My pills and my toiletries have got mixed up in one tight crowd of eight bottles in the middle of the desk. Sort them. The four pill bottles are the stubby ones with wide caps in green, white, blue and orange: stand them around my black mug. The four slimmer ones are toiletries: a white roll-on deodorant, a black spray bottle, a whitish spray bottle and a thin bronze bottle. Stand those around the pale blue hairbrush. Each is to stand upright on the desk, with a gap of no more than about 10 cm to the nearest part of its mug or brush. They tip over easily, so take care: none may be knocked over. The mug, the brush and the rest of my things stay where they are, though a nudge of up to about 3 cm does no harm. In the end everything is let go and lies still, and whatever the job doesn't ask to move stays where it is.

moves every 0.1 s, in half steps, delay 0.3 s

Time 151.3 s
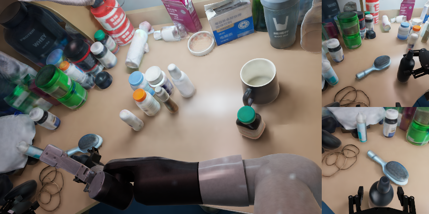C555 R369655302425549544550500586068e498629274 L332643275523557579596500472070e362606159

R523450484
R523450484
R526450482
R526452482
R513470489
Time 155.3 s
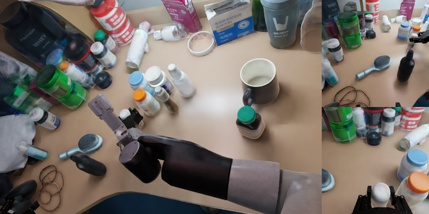C555 R402657337452547574584500554035e509633267 L332643275523557579596500472070e362606159

R486472503
R484472503
R490482501
R496492500
hold
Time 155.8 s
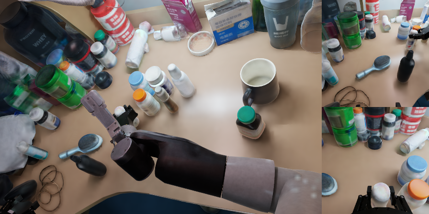C555 R399651338453547574584500554035e507632268 L332643275523557579596500472070e362606159

hold
R474500496500492502490e495492516
R433508487500476502490e486474543
R425510488502472500490e482466551
R462502499502486498490e489480531
R492498503
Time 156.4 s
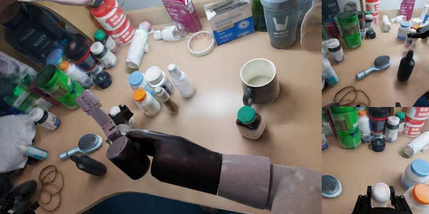C555 R395650337448547571581501558035e505631270 L332643275523557579596500472070e362606159

hold
hold
hold
R487506509
R477510516
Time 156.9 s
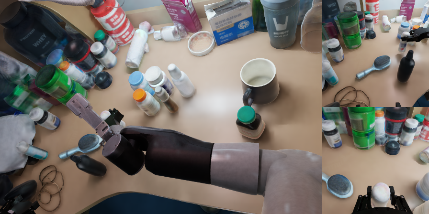C555 R388651336442547567576500565035e503627276 L332643275523557579596500472070e362606159

R468508520
R468508520
R468510520
R468512520
R475510516
R483508511
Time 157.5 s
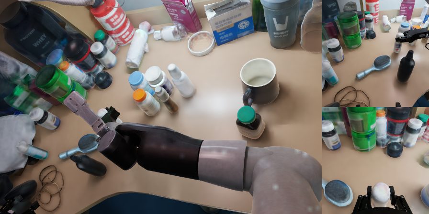C555 R382653340442547567576501565035e498626277 L332643275523557579596500472070e362606159

R490506505e493488511
R492506503e497488514
R498502504
R500502504
R500502500500500500529
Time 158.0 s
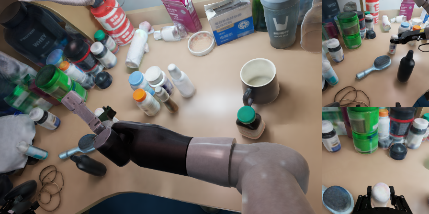C555 R377656343442547567576501565035e493625279 L332643275523557579596500472070e362606159

R500502500500500500529
R498500500500500500526
R498500500500500500508
hold
hold
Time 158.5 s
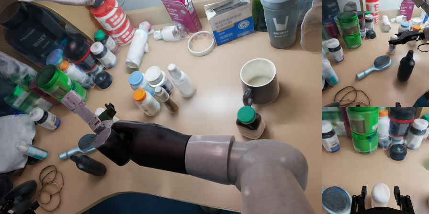C555 R377656343442547567576500565059e493624280 L332643275523557579596500472070e362606159

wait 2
R504492496
R507484493
R511468487
R516460481
R518454479
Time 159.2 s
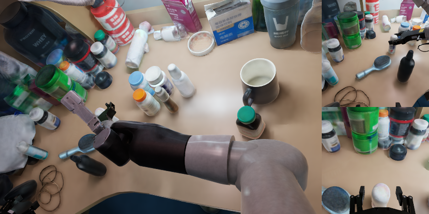C555 R377655343442547567576500565063e493624280 L332643275523557579596500472070e362606159

R518456479e521492512
R516456481e519490512
R515452483
R509468491
R504486498
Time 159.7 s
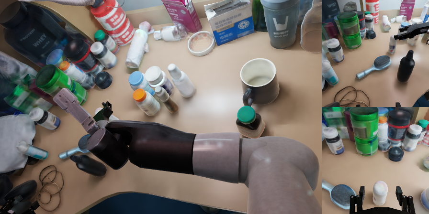C555 R381646338443547567576501565063e497623281 L332643275523557579596500472070e362606159

hold
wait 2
R525500508498502500500e518504495
R586502523490508499500e562512483
R664504537482514499500e613518463
R716492539484518497500e647512446
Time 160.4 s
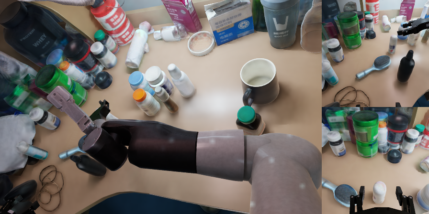C555 R383641337442547567576500565063e501623281 L332643275523557579596500472070e362606159

R727476524493516491500e652496436
R691468501499510488500e629484438
R623476492501504490500e584482457
R553492494e538492479
R510500497
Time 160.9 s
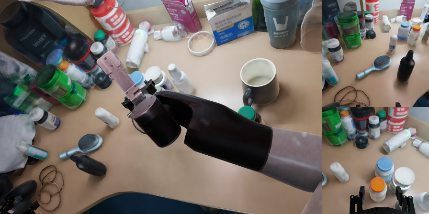C555 R426637344452556568582503556063e526624272 L332643275523557579596500472070e362606159

R498502496
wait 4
R496518504500500500493
R493536509500500500493
R495550512500500500494
R495550512
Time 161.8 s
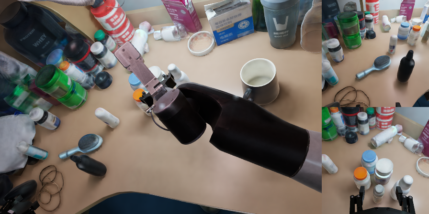C555 R436635343454557568583500556062e535622267 L332643275523557579596500472070e362606159

R497550512
R495550514
R495540510
R497532508
R498520506
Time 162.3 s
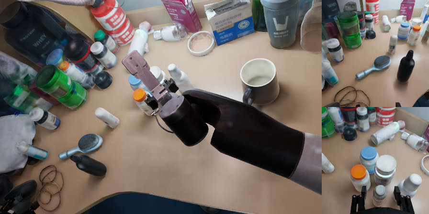C555 R435645346454556569583500556056e535623266 L332643275523557579596500472070e362606159

R500514504
R500506502500500500460
R500504502500502498460
R502504502500502498460
R500504500500500500471
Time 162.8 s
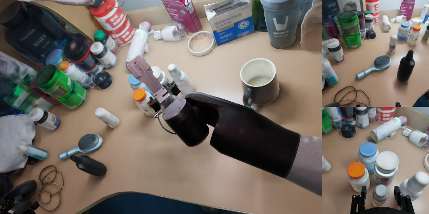C555 R434650347454556568583500556050e535623266 L332643275523557579596500472070e362606159

R502504500500500500472
R502504500500500498472
R500496494
R501488490
R496480478
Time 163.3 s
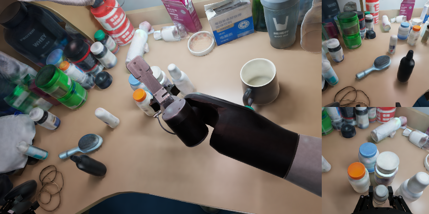C555 R433650347454556569583500556029e534624266 L332643275523557579596500472070e362606159

R492474473
R488476471
R490480473
R492484477
R493488487
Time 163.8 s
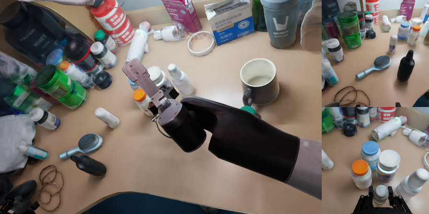C555 R433648343455557569583499555029e534624265 L332643275523557579596500472070e362606159

R493490489
R495488488
R493488485
R493488485
R493488485
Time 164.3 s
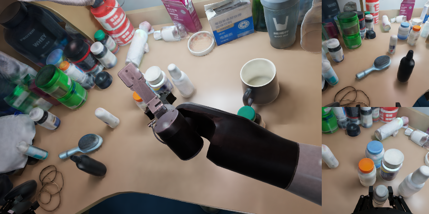C555 R432646339455557569583499555029e534625264 L332643275523557579596500472070e362606159

R495490490
R496494496
R496494498
R496494498
R496494500
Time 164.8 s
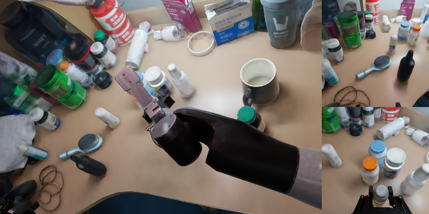C555 R432645336455557569583499555029e533626263 L332643275523557579596500472070e362606159

R498494500
R498496500
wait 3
R446502492498486504490e476502520
R332508462498456506490e422496566
R255508432502432500490e377482602
R295498433504442496490e390472591
R408492473506474496490e444478548
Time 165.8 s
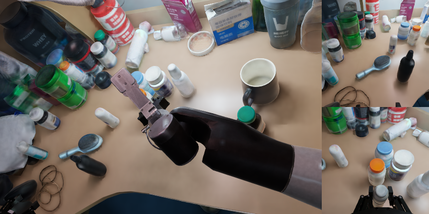C555 R422645334448557563578502562029e530626266 L332643275523557579596500472070e362606159

R480498500504494498490
R502504504
R504502504
R504502504
R502502504
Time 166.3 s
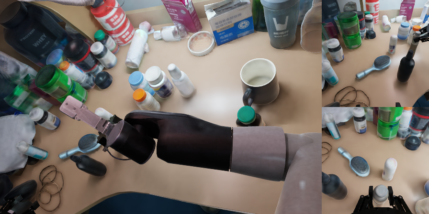C555 R391646324431556545555500583029e514622280 L332643275523557579596500472070e362606159

hold
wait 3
R485504507
R471508514
R463510517
R463512517
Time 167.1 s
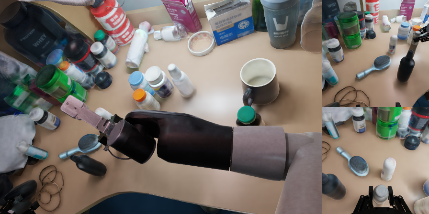C555 R391646325431557546556500583029e513622280 L332643275523557579596500472070e362606159

R473510514
R481508509
R490506505
R492504501
R494502500
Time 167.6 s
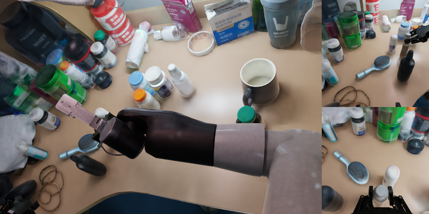C555 R384649328431557546555500583029e507622282 L332643275523557579596500472070e362606159

R496502500
R498502500500500500528
R500500500500500500528
R498500498500500500524
R500500498500500500507
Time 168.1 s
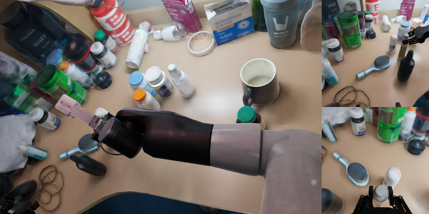C555 R383650329431557546556500583030e505622282 L332643275523557579596500472070e362606159

hold
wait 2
R504492496
R508484495
R515470489
R521460486
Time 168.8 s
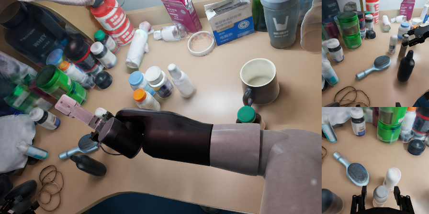C555 R383650329431556546555500583055e506621282 L332643275523557579596500472069e362606159

R521454486
R521454486
R513472491
R504492496
hold
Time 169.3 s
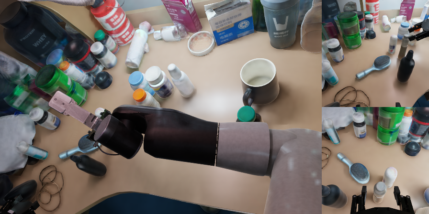C555 R387641326432557546556499583055e508621282 L332643275523557579596500472069e362606159

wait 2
R517502509498504502500e512502495
R561504539496516506500e544508481
R622506574495530510500e583512463
R677508593497540510500e613508443
R709504591502544506500e628496430
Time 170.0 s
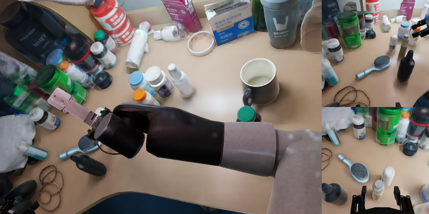C555 R391638327432556547558501582055e512621280 L332643275523557579596500472069e362606159

R715494575506542502500e626480426
R696482554510536499500e614466431
R656478533510526495500e589464443
R595484516506514495500e553472464
R540494505502506498500e521488484
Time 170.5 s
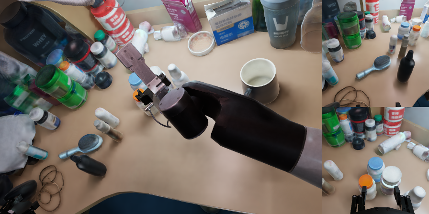C555 R435636348448550569581504558055e537621267 L332643275523557579596500472069e362606159

R508498499
hold
hold
hold
hold
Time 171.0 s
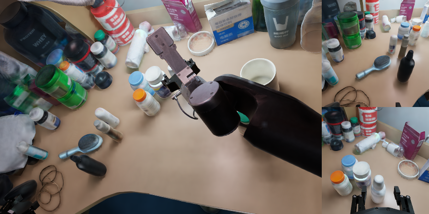C555 R452634351456548576586500550055e548616260 L332643275523557579596500472069e362606159

R495514510
R489528517
R486536521
R486532521
R486532523
R486532523
R486532523
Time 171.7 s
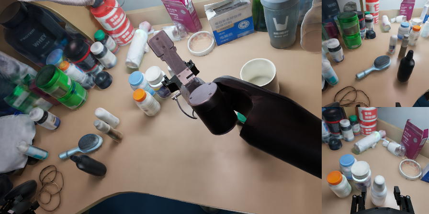C555 R450639354456548576586500550055e546618261 L332643275523557579596500472069e362606159

R486532523
R488528519
R491522515
R493514511
R495508508
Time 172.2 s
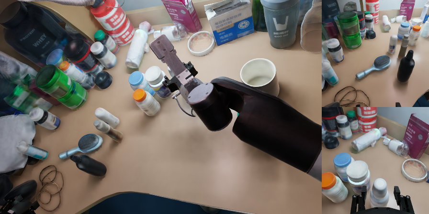C555 R447647359456548576586500550055e542620263 L332643275523557579596500472069e362606159

R498504504500498500460
R498502502500498500460
R500500504502500498460
R502500504502500498471
R502500502500500500471
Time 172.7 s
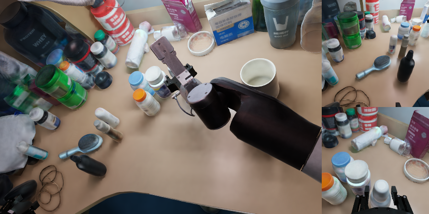C555 R446650360455548575586501551037e540621264 L332643275523557579596500472069e362606159

R502500502500500500471
R502494494
R505486488
R506480472
R507480462
R508484454
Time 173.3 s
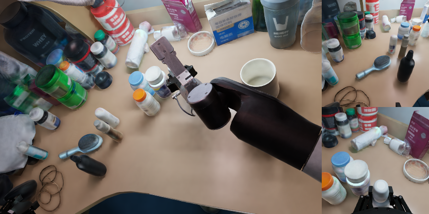C555 R446649360456548575586500551030e541620264 L332643275523557579596500472069e362606159

R510486455
R506492470
R506494474
R506490472
R506490470
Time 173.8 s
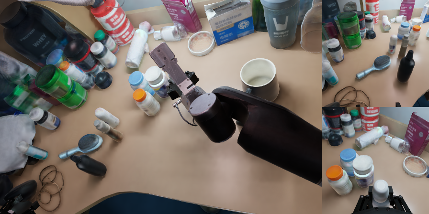C555 R448645352456548576586500551030e545619260 L332643275523557579596500472069e362606159

R503494482
R503496486
R501494484
R501494482
R501494484
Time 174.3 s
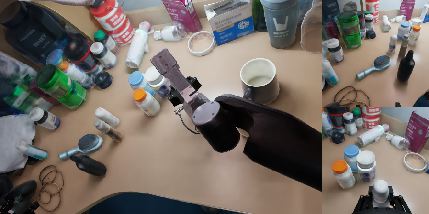C555 R450644346456548575586500551030e548618257 L332643275523557579596500472069e362606159

R503494484
R503494484
R503496490
R500498496
hold
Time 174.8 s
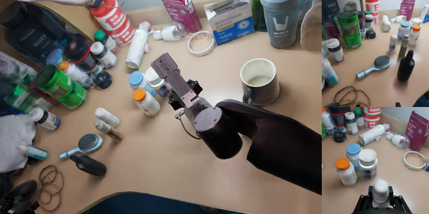C555 R451643343456548575586500551030e550617255 L332643275523557579596500472069e362606159

R498496498
R498496498
R498498498
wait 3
R470502494500492502490e487508509
R394506471498470506490e459524533
R303508434497444508490e421536564
R248500395500424506490e393534588
R248494363504418500490e380518595
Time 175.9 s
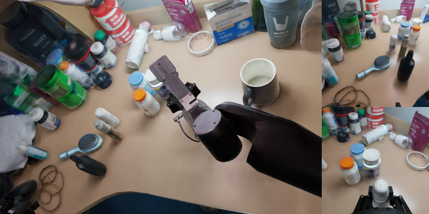C555 R445643340451548573583501555030e547618257 L332643275523557579596500472069e362606159

R296492365506426496490e391502586
R375496404506450495490e425494556
R451496464504480496490e466494525
R490500495
R500502504
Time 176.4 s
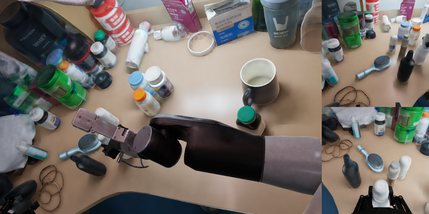C555 R393644311418548531536502593030e525623274 L332643275523557579596500472069e362606159

hold
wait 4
R490506503
R479512506
R473512510
R475512510
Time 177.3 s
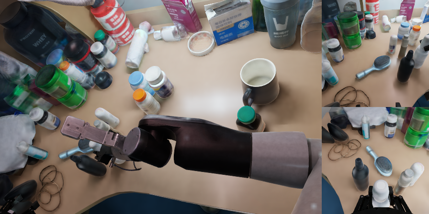C555 R389644309417548527531500595030e521623277 L332643275523557579596500472069e362606159

R479512508
R485512507
R490508503
R494506504
R496504502
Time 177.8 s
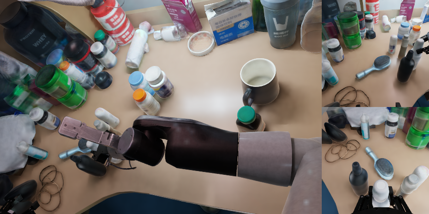C555 R384648311417549527531501595030e516623278 L332643275523557579596500472069e362606159

hold
R500500500502500500527
R500500502502500500527
R500500502500500500523
R500500500500500500506
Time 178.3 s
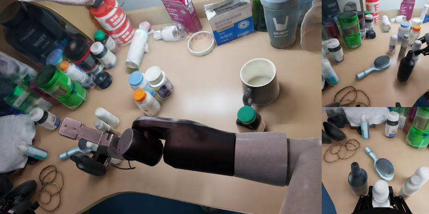C555 R382649311417548527531500595031e515624278 L332643275523557579596500472069e362606159

hold
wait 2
R504492498
R506482498
R512462497
R516448497
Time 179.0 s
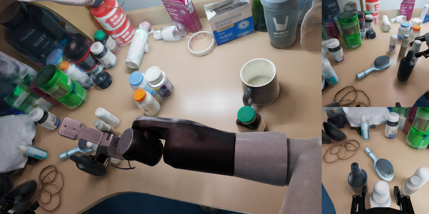C555 R382649311417548527531500595055e515623278 L332643275523557579596500472069e362606159

R518440497
R518440497
R518440495502500500514
R516440495502500502514
R510462499500500502510
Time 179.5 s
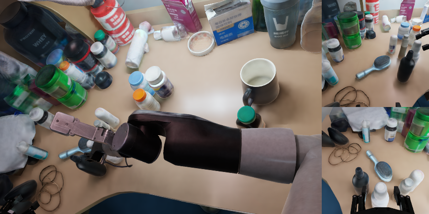C555 R386639310417549527531500595055e517622279 L332643275523557579596500472069e362606159

R504486502
hold
hold
hold
R507508513500500496500e504494504
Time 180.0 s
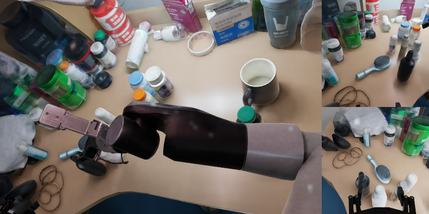C555 R388630310417548527531500595068e519620280 L332643275523557579596500472069e362606159

R528532550499502486500e515476519
R560558601498504476500e527454534
R596564650496508470500e539434541
R630550681495514467500e545420544
R651520689492520471500e547414538
R655492671492522479500e544418528
R634474635493520487500e537434517
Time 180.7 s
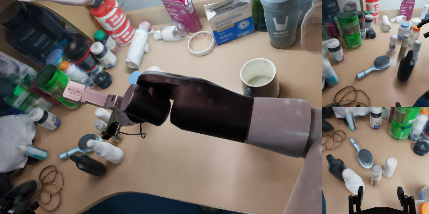C555 R402641330426563526533499595068e524612286 L332643275523557579596500472069e362606159

R589476585496514494500e523458508
R539488537500506498500e510482503
R509500509
hold
hold
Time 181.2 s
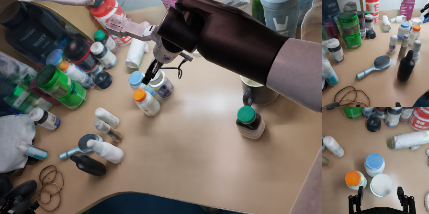C555 R431639362439573531545500589068e532596291 L332643275523557579596500472069e362606159

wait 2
R496514504
R490526505
R486536505
R486540505
R486540503
R486538503
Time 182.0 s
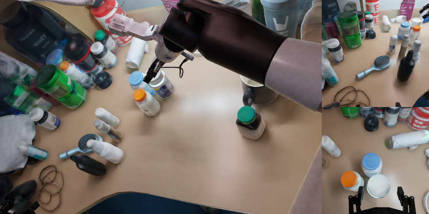C555 R430642363439573532546499589068e531597292 L332643275523557579596500472069e362606159

R488534503
R490530501
R492522499
R494514498
R498508498498500500460
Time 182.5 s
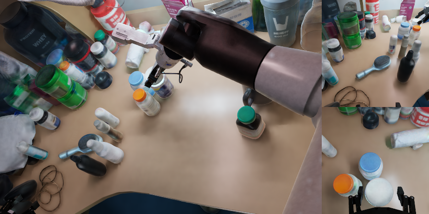C555 R427650365439573532546499589068e527599292 L332643275523557579596500472069e362606159

R500506498498500500460
R500504498500500500460
R500504498500500500460
R500504498500500500460
R500504498498500500460
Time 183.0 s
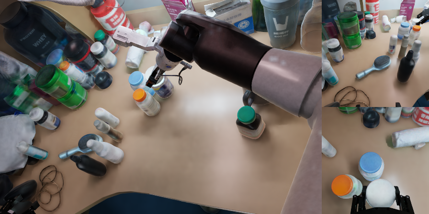C555 R426652365439573531546500589054e526600292 L332643275523557579596500472069e362606159

R502494498
R504484498
R508468497
R510454499
R514450501
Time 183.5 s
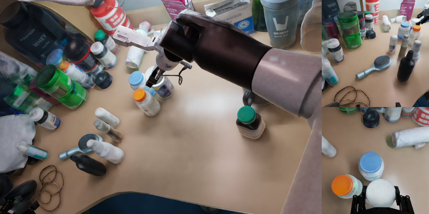C555 R427652365440573531546500589054e526600292 L332643275523557579596500472069e362606159

R516452499
R520454500
R520454500
R512470501
R502482502e508484503
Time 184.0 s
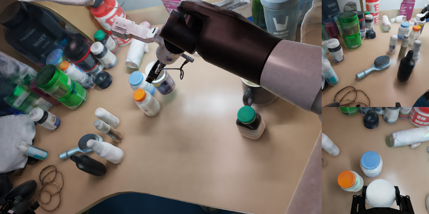C555 R431644364440574530546501589054e530597292 L332643275523557579596500472069e362606159

R496490500e504488502
R500490504
R498490502
R498492502
R500494502
